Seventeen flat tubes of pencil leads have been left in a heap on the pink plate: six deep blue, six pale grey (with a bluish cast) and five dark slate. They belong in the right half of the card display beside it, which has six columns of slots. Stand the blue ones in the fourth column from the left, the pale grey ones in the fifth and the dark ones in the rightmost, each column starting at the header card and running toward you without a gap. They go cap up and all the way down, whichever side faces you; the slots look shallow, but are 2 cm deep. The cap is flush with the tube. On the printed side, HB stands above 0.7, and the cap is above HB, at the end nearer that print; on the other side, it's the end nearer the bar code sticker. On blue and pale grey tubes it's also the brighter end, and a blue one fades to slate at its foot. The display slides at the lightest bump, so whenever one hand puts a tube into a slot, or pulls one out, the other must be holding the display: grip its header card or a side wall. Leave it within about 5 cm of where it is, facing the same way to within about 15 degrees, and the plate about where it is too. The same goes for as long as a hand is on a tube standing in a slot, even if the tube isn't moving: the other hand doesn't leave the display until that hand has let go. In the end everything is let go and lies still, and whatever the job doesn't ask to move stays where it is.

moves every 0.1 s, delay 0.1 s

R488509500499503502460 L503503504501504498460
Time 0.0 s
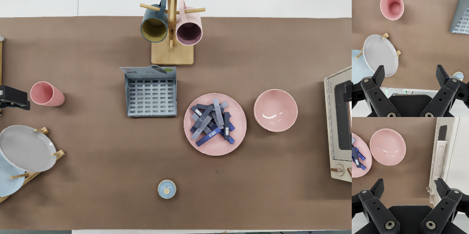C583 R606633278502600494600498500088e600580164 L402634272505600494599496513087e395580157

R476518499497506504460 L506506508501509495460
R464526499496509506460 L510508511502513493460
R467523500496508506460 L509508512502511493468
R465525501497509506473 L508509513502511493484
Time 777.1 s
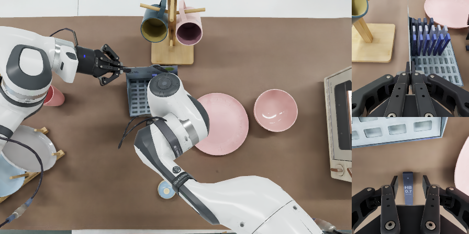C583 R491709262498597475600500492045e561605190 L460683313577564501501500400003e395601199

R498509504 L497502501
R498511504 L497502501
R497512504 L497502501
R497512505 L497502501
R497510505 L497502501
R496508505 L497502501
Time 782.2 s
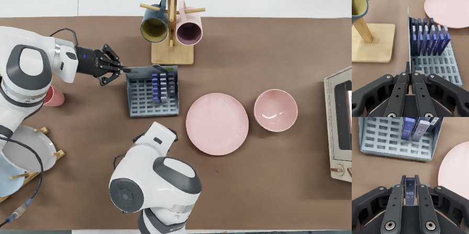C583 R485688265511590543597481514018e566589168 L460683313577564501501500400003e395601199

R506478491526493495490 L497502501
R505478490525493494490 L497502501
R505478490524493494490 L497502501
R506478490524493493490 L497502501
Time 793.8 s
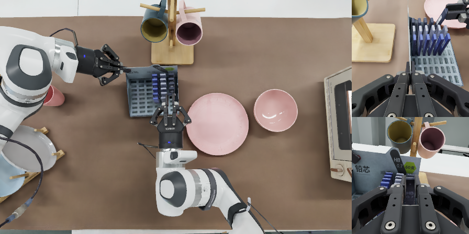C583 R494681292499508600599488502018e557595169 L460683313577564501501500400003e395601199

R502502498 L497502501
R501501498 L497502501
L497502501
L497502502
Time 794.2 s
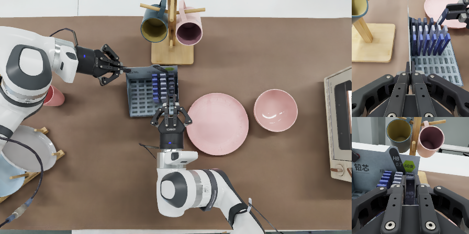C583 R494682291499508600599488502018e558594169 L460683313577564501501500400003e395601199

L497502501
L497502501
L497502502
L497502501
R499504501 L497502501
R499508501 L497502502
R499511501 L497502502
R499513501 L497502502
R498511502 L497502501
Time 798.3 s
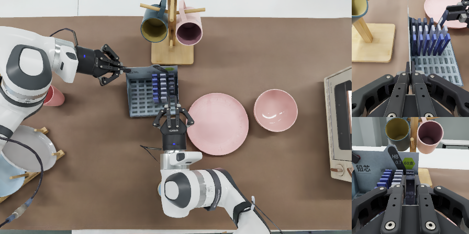C583 R495684290496509600600497504018e560593170 L460683313577564501501500400003e395601199

R501508499 L497502502
R501508499 L497502502
R500506496 L497502502
R500505493500500499490 L497502502
R499505492 L497502502
R499504491 L497502502
R499504492 L497502502
R499504493 L497502502
R495504495 L497502502
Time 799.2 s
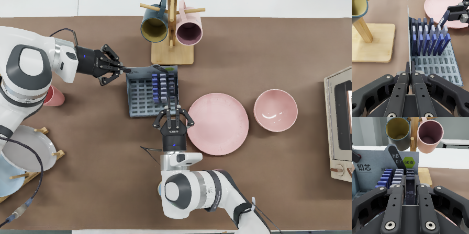C583 R495684290496509599600497504018e560593170 L460683313577564501501500400003e395601199

R491504497 L497502502
R491504497 L497502502
R491504497 L497502502
R491505498 L497502502
R494504500 L497502502
R498501503 L497502502
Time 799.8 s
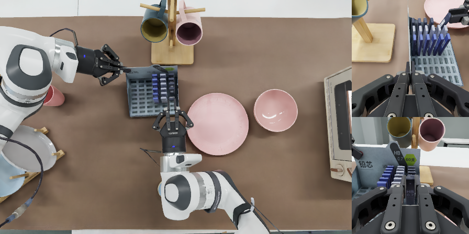C583 R494685288495510599600497505018e560593170 L460683313577564501501500400003e395601199

R502500505 L497502502
R502500505 L497502502
R503500506 L497502502
R503500506501502501490e502502507 L497502502
R504500507e503502507 L497502502
R504499508500501501490 L497502502
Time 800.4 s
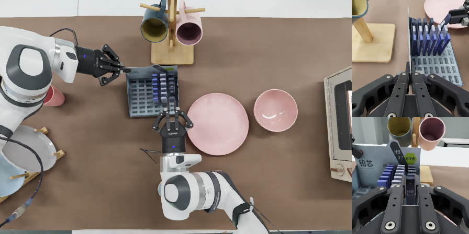C583 R494686288495510599600497505018e560593170 L460683313577564501501500400003e395601199

R504499508 L497502502
R503499507 L497502502
R503499507 L497502502
R503499507 L497502502
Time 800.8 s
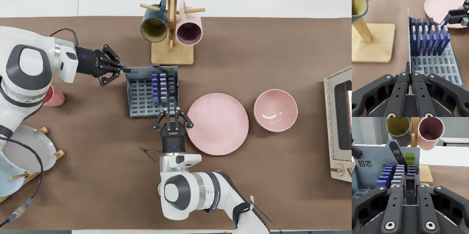C583 R495686288496510599600498504018e561593171 L460683313577564501501500400003e395601199

R503499507 L497502502
R503499506 L497502502
R502499505 L497502502
R501499503 L497502502
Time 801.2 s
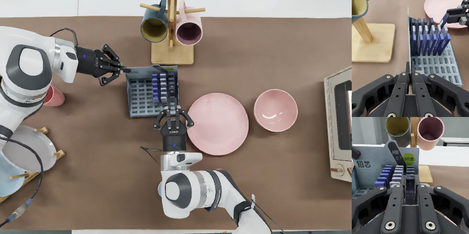C583 R495686290496511599600498505018e561593172 L460683313577564501501500400003e395601199

L497502502
L497502502
L497502502
L497502502
L497502502
R500499504496501500490 L497502502
R501498507492500500490 L497502502
R501499511487501500490 L497502502
R501498512484501499490 L497502502
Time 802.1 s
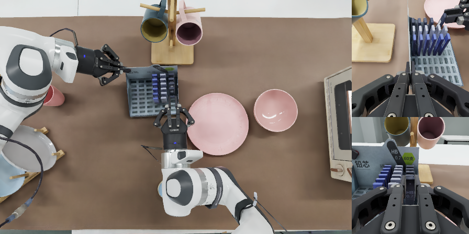C583 R495686291495514599600499505018e562593172 L459683313577564501501500400003e395601199

R501495507488501499514 L497502502
R501492501493502499514 L497502502
R502491496497502500514 L497502502
R501492494498502500509 L497502502
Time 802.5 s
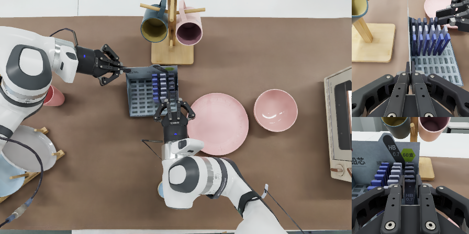C583 R496688296495524597600499506027e563593174 L459683313577564501501500400003e395601199

R498492492 L497502502
R498492492 L497502502
R497491492 L497502502
R496492493 L497502502
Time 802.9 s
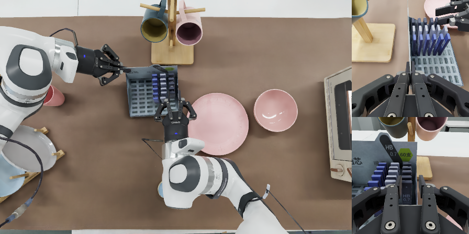C583 R497687295496525597600499504032e564593174 L459683313577564501501500400003e395601199

R497494494 L497502502
R500499496 L497502502
R502502497 L497502502
R504494487 L497502502
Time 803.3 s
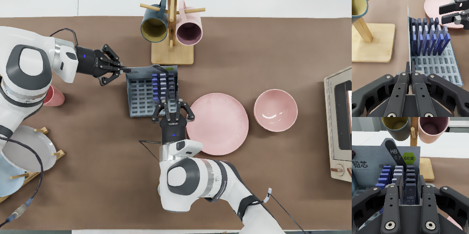C583 R495685294496526597600499505032e565592173 L459683313577564501501500400003e395601199

R505484476 L497502502
R503470461501500496500 L497502502
R503459451502501493500 L497502502
R500461452503502486500 L497502502
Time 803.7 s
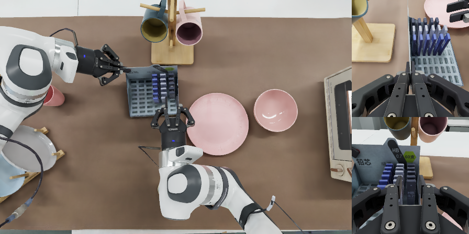C583 R495682288496527596600497505032e567590169 L459683313577564501501500400003e395601199

R498469457504502480500 L497502502
R496479466504502476500 L497502502
R494488474503502475500 L497502502
R495494485503502482500 L497502502
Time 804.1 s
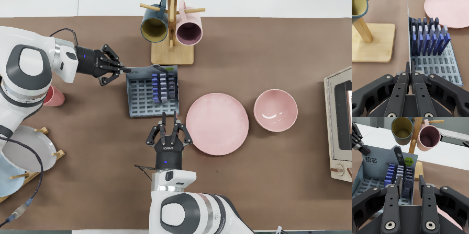C583 R493672275503525597597477503032e571585161 L459683313577564501501500400003e395601199

R494494489503502483500 L497502502
R494494491503503484500 L497502502
R493495492503503484500 L497502502
R491496495502502489500 L497502502
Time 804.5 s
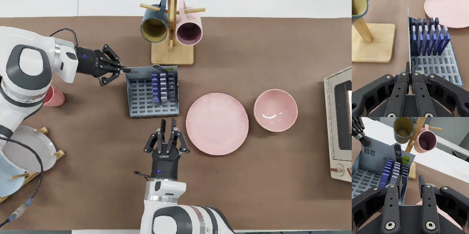C583 R493671270509524597591460501032e571585160 L459683313577564501501500400003e395601199

R489497497502502490500 L497502502
R489497499502502490500 L497502502
R488496499503502489500 L497502502
R486497498503502489500 L497502502
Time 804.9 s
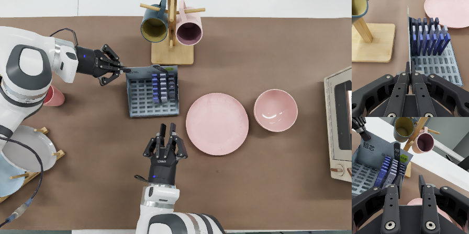C583 R492669267512523597586449501032e570585159 L459683313577564501501500400003e395601199

R486499498503502490500 L497502502
R487501501502502493500 L497502502
R488502504502502496500 L497502502
R489502506502502498500 L497502502
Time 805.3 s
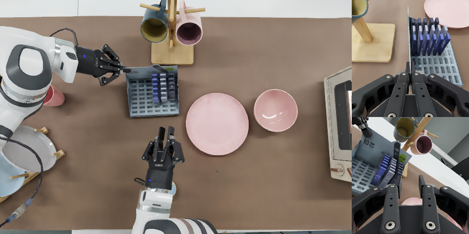C583 R491669264515521597581442501032e569585158 L459683313577564501501500400003e395601199

R490501507503502499500 L497502502
R490501506503502500500 L497502502
R490501506503502500500 L497502502
R491502505 L497502502
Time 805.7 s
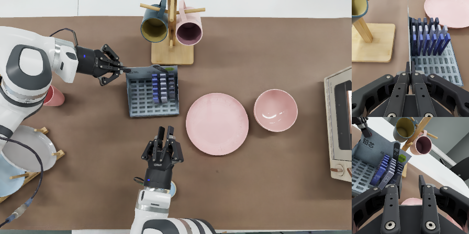C583 R491668265516520597580441499032e568586159 L459683313577564501501500400003e395601199

R493503504 L497502502
R496502503 L497502502
L497502502
R502498501 L497502502
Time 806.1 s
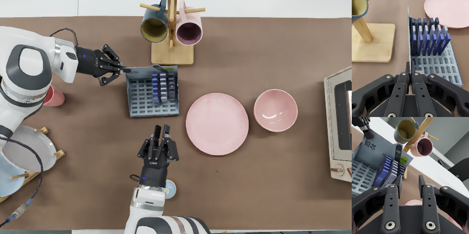C583 R488669266517518597580440498032e564588160 L459683313577564501501500400003e395601199

R503498500 L497502502
R504498499 L497502502
R504498499 L497502502
R503498499 L497502502
R503498499 L497502502
R502498498 L497502502
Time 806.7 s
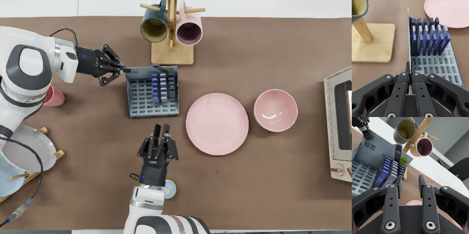C583 R488669267517518597580440497032e564588160 L459683313577564501501500400003e395601199

R502498498 L497502502
R502499498 L497502502
R502499498 L497502502
R503500498 L497502502
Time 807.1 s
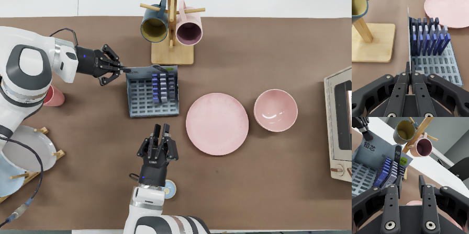C583 R488669267517518597581441497032e564588160 L459683313577564501501500400003e395601199

R502501498 L497502502
R502501498 L497502502
L497502502
L497502502
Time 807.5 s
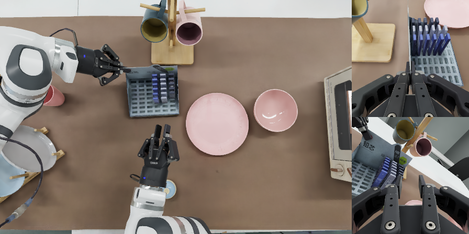C583 R489669266517518597581441497032e565587160 L459683313577564501501500400003e395601199

L497502502
L497502502
L497502502
L497502502
L497502502
L497502502
L497502502
L497502502
L497502502
L497502502
L499501501499500501536
L500500500499500501536
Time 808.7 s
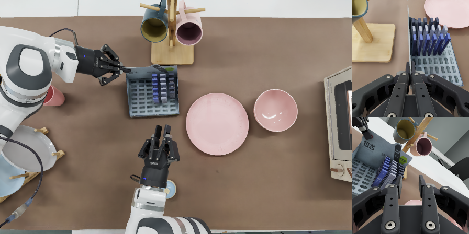C583 R489669266517519597581441497032e565587160 L459683313577564501501500400003e395601199

L500500500499500501536
L502494503500499499525
L503487506501499499512
L503484506
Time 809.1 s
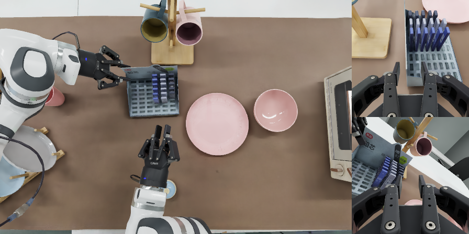C583 R489669266517519597581441497032e565587160 L459687311576565499500498400039e395602199

L495476506
L488469506
L475455505
L465444503
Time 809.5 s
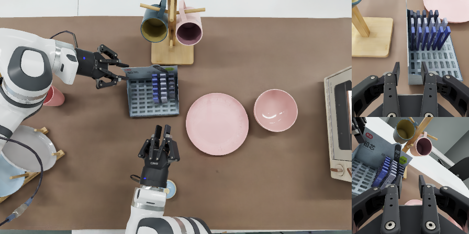C583 R489669266517519597581441497032e565587160 L457685312576565500501499400040e394601199

L459433501
L457427499
L471443499
L486461499
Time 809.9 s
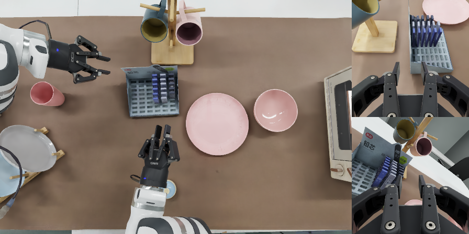C583 R489669266517519597581441497032e565587160 L444671313576565501501501400040e391598195

L499478500
L505487500
L505488500
L504489502
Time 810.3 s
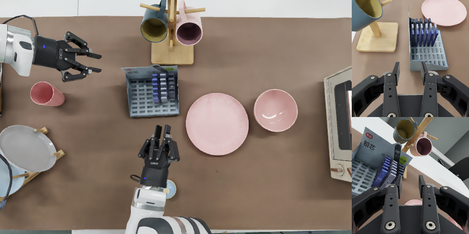C583 R489669266517519597581441497032e565587160 L441666312576565501501500400040e390597193

L502490503
L501494502
L500498502
L499502501
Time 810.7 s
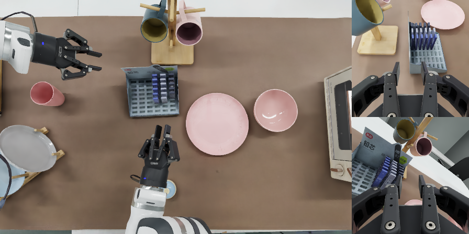C583 R489669266517519597581441497032e565587160 L443663312576565501501500400040e390597193

L499503501
L499503501
hold
hold
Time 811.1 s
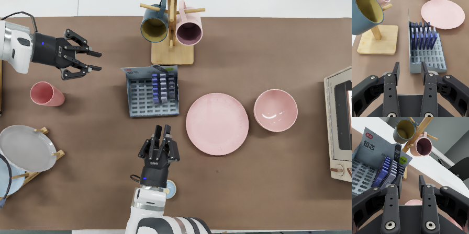C583 R489669266517519597581441497032e565587160 L442663312576565501501499400040e390597194

hold
hold
hold
hold
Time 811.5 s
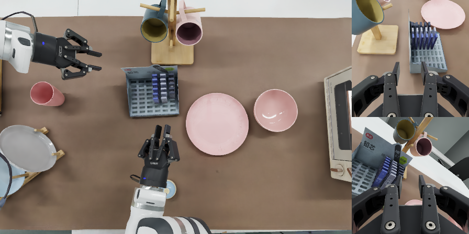C583 R489669266517519597581441497032e565587160 L442663313576565501501499400040e390597194

hold
hold
hold
hold
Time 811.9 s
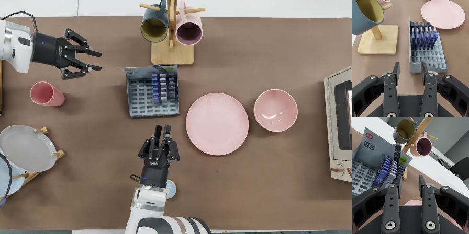C583 R489669266517519597581441497032e565587160 L442663313576565501501499400040e390597194

hold
hold
hold
hold
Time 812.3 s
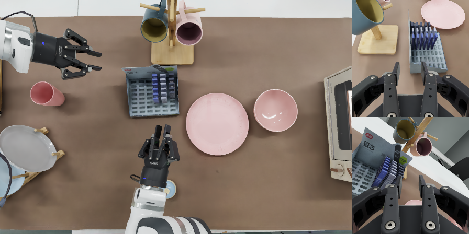C583 R489669266517519597581441497032e565587160 L442663313576565501501499400040e390597194

done
